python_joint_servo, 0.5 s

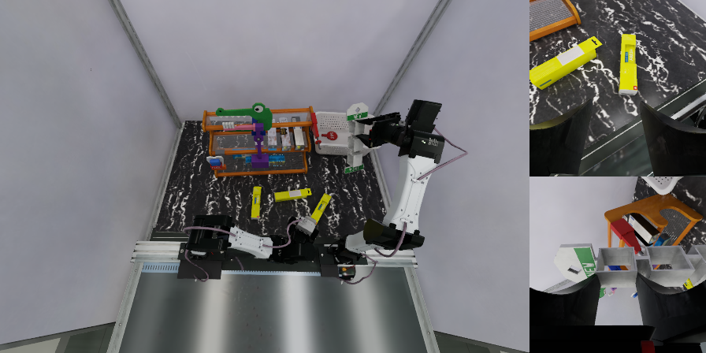R joints -16 85 116 -68 -27 71, 356 -291 428, 79 25 -55, -53 -15 -83, 47. L joints -95 107 59 14 -59 -32, 106 -137 110, 83 -48 -29, -49 -87 2, 65. Camera -152 17 975, 49 2 -87, 3 -100 -1
right.servo_j([-0.272, 1.491, 2.018, -1.191, -0.469, 1.243])
right.gripper.move(0.047)
left.servo_j([-1.650, 1.872, 1.024, 0.236, -1.032, -0.565])
left.gripper.move(0.065)

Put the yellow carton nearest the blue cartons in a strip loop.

right.servo_j([-0.267, 1.465, 2.038, -1.154, -0.499, 1.229])
right.gripper.move(0.001)
left.servo_j([-1.653, 2.066, 1.065, 0.486, -1.033, -0.478])
left.gripper.move(0.067)
